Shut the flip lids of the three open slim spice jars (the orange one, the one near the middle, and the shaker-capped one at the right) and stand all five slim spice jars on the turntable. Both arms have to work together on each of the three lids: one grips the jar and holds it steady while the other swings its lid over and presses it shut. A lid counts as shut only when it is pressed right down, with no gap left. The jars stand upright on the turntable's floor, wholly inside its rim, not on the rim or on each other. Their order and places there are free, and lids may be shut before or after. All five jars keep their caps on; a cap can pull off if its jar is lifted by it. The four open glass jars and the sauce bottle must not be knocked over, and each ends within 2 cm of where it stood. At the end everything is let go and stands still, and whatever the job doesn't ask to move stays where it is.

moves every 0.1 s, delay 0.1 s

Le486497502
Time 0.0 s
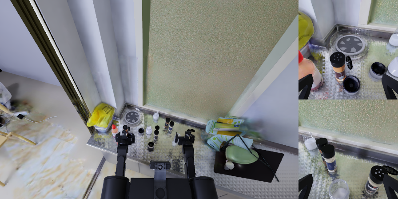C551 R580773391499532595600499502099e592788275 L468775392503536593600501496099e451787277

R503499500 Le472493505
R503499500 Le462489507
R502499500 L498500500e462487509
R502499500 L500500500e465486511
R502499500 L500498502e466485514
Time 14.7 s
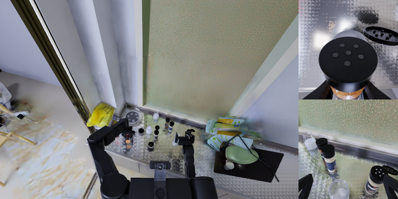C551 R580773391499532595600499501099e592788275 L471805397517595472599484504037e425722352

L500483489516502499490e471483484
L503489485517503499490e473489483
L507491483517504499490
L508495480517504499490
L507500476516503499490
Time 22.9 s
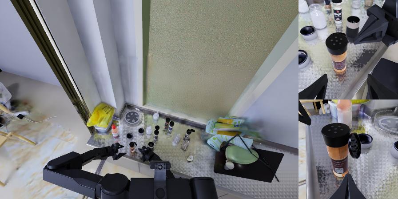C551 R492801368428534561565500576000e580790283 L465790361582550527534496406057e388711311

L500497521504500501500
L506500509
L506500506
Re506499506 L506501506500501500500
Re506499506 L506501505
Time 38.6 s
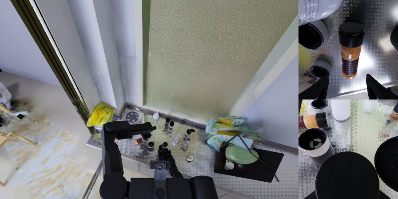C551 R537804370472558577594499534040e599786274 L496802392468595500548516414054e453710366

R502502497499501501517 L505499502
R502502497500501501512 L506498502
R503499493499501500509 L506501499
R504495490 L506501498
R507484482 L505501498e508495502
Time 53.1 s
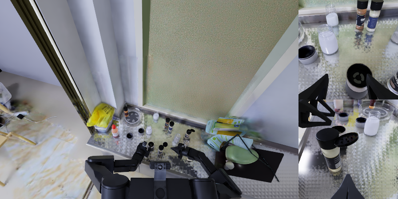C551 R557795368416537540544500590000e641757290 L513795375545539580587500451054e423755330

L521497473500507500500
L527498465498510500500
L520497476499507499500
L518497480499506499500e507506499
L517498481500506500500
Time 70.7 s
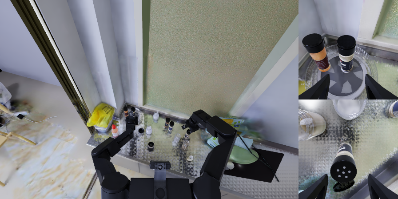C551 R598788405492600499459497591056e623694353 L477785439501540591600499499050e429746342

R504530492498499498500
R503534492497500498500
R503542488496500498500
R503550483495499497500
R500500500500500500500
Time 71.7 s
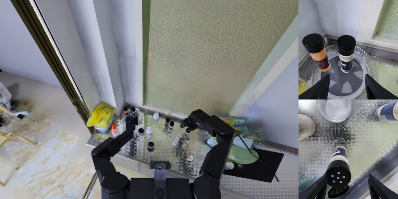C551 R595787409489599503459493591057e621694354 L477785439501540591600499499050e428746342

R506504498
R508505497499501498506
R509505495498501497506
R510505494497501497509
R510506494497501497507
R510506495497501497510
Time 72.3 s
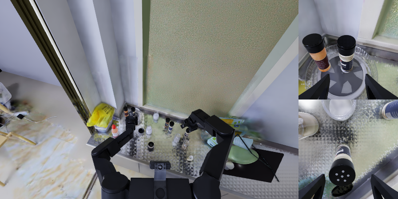C551 R597787408492600500459496591067e621694354 L476785439501540591600499499050e428746342

R508506495497501497507
R506508497498501497505
R503511497
R503512496
R503513496
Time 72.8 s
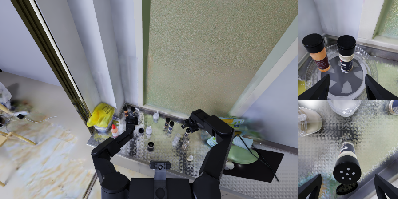C551 R599789407494600498460499592074e620695354 L476785439501540591600499499050e428746342

R503513498
R503512498
R502513497
R503513497
R503512497
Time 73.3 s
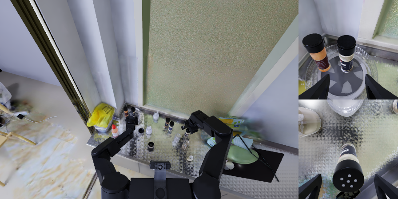C551 R599792407494600498461499592074e619697355 L476785439501540591600499499050e428746342

R503513497
R503513498
R503513497
R503512497
R503512497
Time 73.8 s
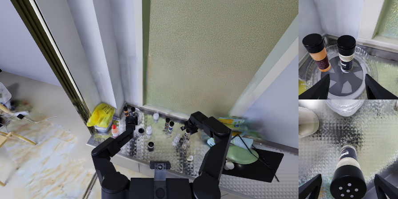C551 R599795407494600498461499592074e618699356 L476785439501540591600499499050e428746342

R503512497
R503513497
R503514497
R503513497
R503513496498499498495
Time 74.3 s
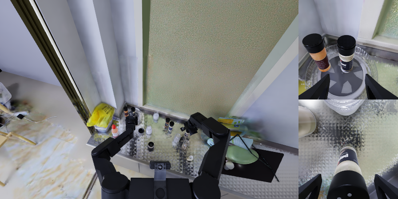C551 R599799407494600498461499592074e617701356 L476785439501540591600499499050e428746342

R503513497499499498495
R502512498e500511500
R502509496
R500506497
R502503498
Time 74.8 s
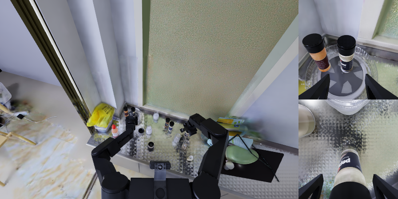C551 R600802406495600497459501591069e617703356 L476785439501540591600499499050e428746342

R502503498
R503503498
R503503498
R503503498
R502501499
hold
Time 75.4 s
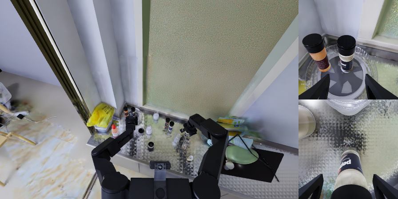C551 R600803406495600497460501591069e617704356 L476785439501540591600499499050e428746342

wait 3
R499501500
R499501501500500501495
R499501500500500501495
R500501500500501500494
R499502500
R497502501499500501495
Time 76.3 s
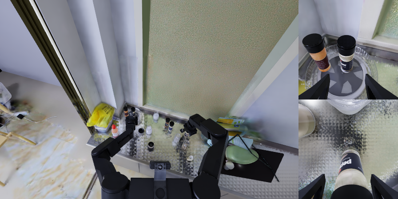C551 R600803406496600497460501591062e617704356 L476785439501540591600499499050e428746342

R498501501
R498501502500500500495
R496501501
R495502501
R495502501
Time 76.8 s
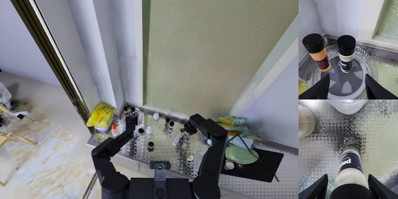C551 R600803406494600496461501592056e616704356 L476785439501540591600499499050e428746342

R495502501500499501489
R496502500500499501489
R497501500500499500490
R497501500
R497502500500500500480
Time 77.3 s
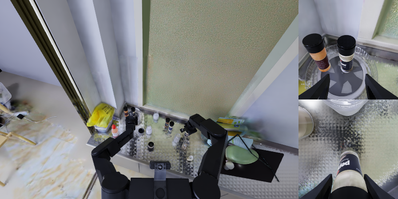C551 R600803406494600496460501592042e616705357 L476785439501540591600499499050e428746342

R497502500500500500482
R497502500500500500487
R498502499500500500487
R498502499500500500487
R498502499
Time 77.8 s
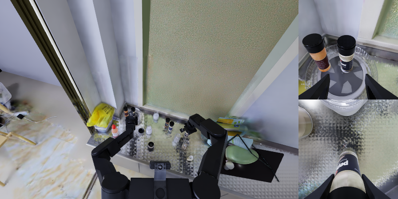C551 R599803407494600497460500592037e616705357 L476785439501540591600499499050e428746342

R498502498
R498502499
R498502498
R498502499
R498502499
R498502498
R498490498
R497478497
R491458494500504501490
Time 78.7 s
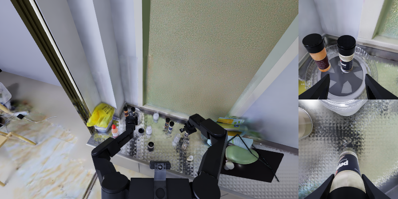C551 R598803405495600495460503592037e618703356 L476785439501540591600499499050e428746342

R486440495502508502490
R487430497504509502490
R486433493503510501490
R479442486503511501490
R475449482503513500490
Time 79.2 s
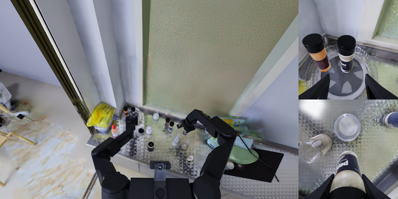C551 R586776400492600497480502598037e625693351 L476785439501540591600499499051e428746342

R476467475501512498490
R477481474501511498490
R477487474500509500490e510494491
R478491475500510500490e510500492
R474495478501513502490
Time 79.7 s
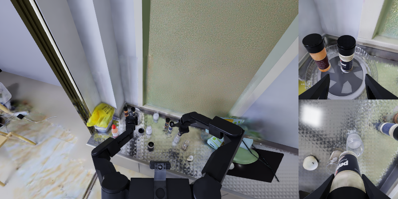C551 R573768391495600500506500600037e627685348 L476785439501540591600499499051e428746342

R474500475500510502490
R474508474499508502490
R474513477500508501490
R473518477499508501490
R478510482499503501490
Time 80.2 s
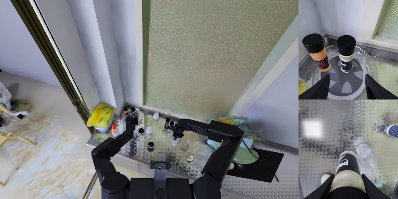C551 R562774382494600502528499596037e627689349 L476785439501540591600499499051e428746342

R482514485499502501490
R486520491501506501490
R483530486499505501490e491529507
R486520487e494522505
R487518491500502501490
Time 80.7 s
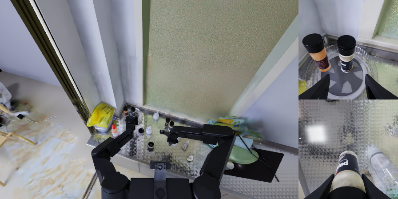C551 R555787374494600499535503593037e622699353 L476785439501540591600499499051e428746342

R488519497503505500490
R485523493501503500490
R488522491500501500490
R495516499
R499513501501501500490
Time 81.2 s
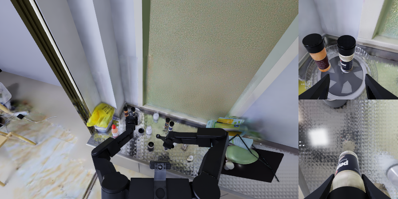C551 R549796371493600501541502591037e618708355 L476785439501540591600499499051e428746342

R501512504e500512499
R501509504e500510499
R500506504
R499503506
R499502506
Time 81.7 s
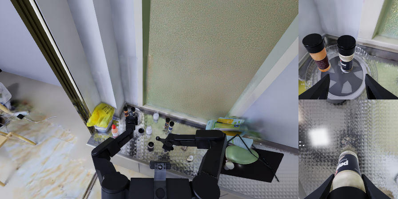C551 R549802371494600501542502591037e617713355 L476785439501540591600499499051e428746342

R500503505
R501504506
R502505506
R501502505
R502501504
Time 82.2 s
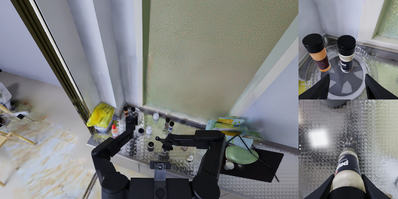C551 R548803371493600502542502591037e616714355 L476785439501540591600499499051e428746342

R502501503
R502501503
R502501503
R502501503
R502501503
R502501503
R503501503501501500514 L507501492500503500500
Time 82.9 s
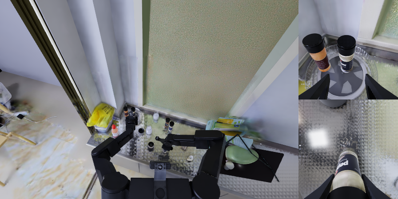C551 R548803371493600502542501591037e616714355 L476785439501540591600499499051e428747341

R502501503501501500505 L514502483500505500500
R503501502500501499521 L521504473500508501500
R502498501500500499515 L525506468499509500500
R500497502501500500510 L524504471499508500500
R500497502501500500520 L523502473500508500500
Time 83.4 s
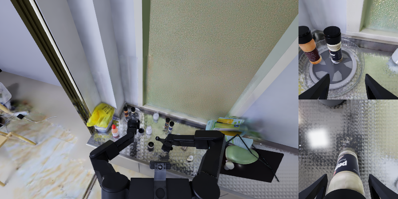C551 R548804372493600502542501591058e616714355 L485787429510541591599500489051e426748338

R500497501500500500519 L525502471500509500500
R500498500500500500511 L523504470500509500500
R500493500 L524505469500509500500
R500488500 L524504469500509500500
R500485501 L523503470500508499500
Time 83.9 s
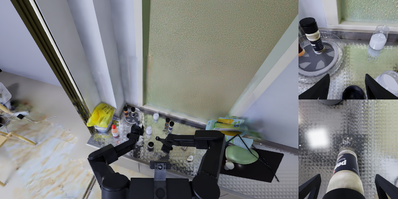C551 R549803372494600502542500591076e616713355 L496788415523540589597500475051e424751335

R500479500 L523503470500508500500
R502474499 L523504469500509500500
R503471502 L523504470499509500500
R503472502 L523504469499509500505
R503472500 L524503469500509500505e502510492
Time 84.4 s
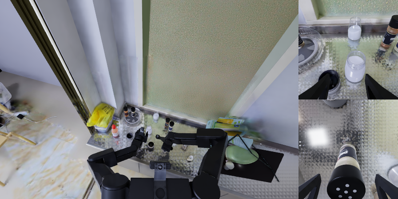C551 R549794371495600502542500591076e619708355 L507789402535540585592500462052e424753332

R503473499e514490493 L523504470499508500500e502510491
R505477499503501506494e521495487 L523507468498508499500
R507482497504502510494 L526502469500509499500
R512487494504502508500 L526502470500509499500
R510492494505502509490 L528503469499509499500
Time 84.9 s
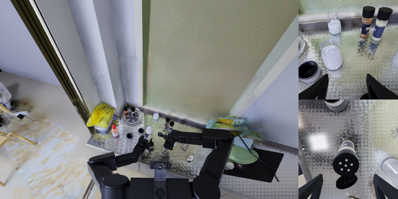C551 R552784371486599507544500590070e627705349 L515791388545541580587501450054e425756330

R508496493505502512490 L530503467499509499500
R512501490504503511495 L531501468499509498500
R515504490504503510491 L530503467499510498500
R511503489505502512490 L529502468500510499500
R511503490504502511494 L528503469499509499500
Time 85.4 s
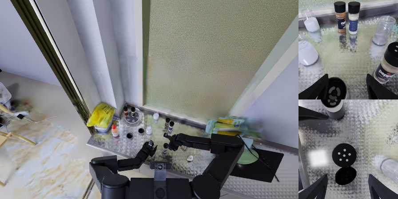C551 R554784370466592519546499589051e638707339 L526793374556541573579502439054e428759330

R513504489504503511490 L532503470499509498500
R513504491507503513490 L533504470500509499500
R513504490504503510495e520509472 L528503475499508499500
R516506489504504511491 L524506491499505499500
R512504492509503515491 L520508507
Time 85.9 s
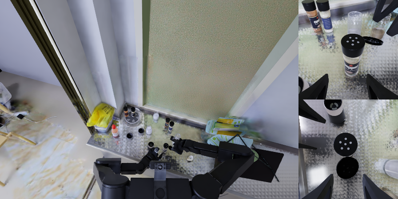C551 R558785367448580530550500587037e647710327 L538794363565540565571500429054e434763330

R520511488508504515484 L515506508
R521514487507505515490 L507503506
R521519489507505514485 L502499504
R523522491508505513490 L501499504
R522525493506505510489 L502499504
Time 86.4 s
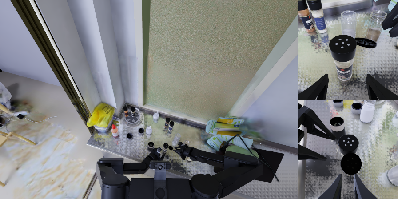C551 R563788362427551546553500585011e653715316 L542796363565541564570499429054e437764331

R520526493504504507494 L502499503
R516521496504503505500 L502499502
R513519496502503504500 L503498501
R508513497 L502498501
R503511499500501499496 L501498502
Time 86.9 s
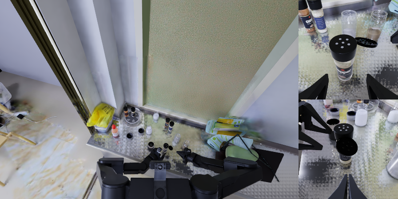C551 R569795360425540552557501582002e653719314 L542797364565541564570499429054e437764331

R498507502501500500500 L500499502
R495509501500500502500 L500499502
R495510502 L500499501
R496510502500500501500
R497507502
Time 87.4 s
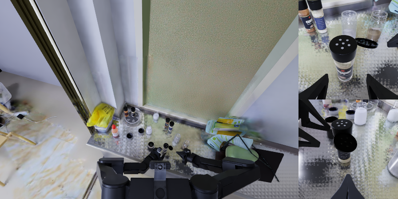C551 R567797361424537553557500582000e652722315 L542797364565541564570500429054e438764331

R499506500e499507497
R500504499e500506496
R500503500
R501501502
R501502501
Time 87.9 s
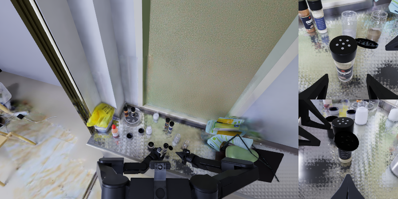C551 R567799361424537553557501582000e652724314 L542797364565540564570500429054e438764331

hold
hold
hold
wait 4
L503503507
L506506513
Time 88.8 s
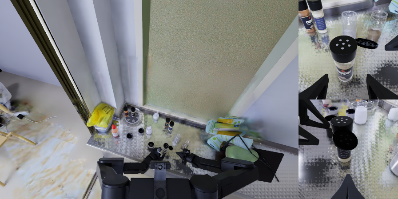C551 R567799361424538553558501582000e652724314 L542797364566540563569499428054e439764332

L508510518
L509510519
L511511518
L512511517
L509509515
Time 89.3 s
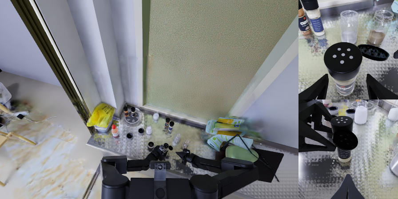C551 R567799361424538553558501582000e652724314 L549801371566540563569499428054e443764334

L505508512
L501505507499499501493
L500503504499499500493
L500501502500500500491
L500502502
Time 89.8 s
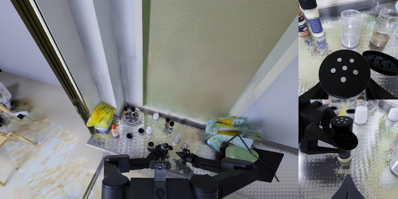C551 R567799361424538553557501582000e651725315 L550802374566540563570499428046e446765335

R493500505 L500502502500500500479
R485501511 L500501502500499500481
R478500516 L500501501500499500488
R477498519 L500501500500500500488
R486492516 L500501500499500500488
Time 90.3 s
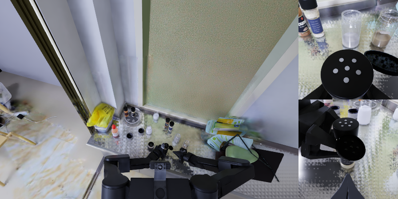C551 R559801364423539551556502583000e649727318 L550802374566540564570500428037e447765335

R493483514
R500475510
R501471505
R501469503500501500500
R498467503499501499500
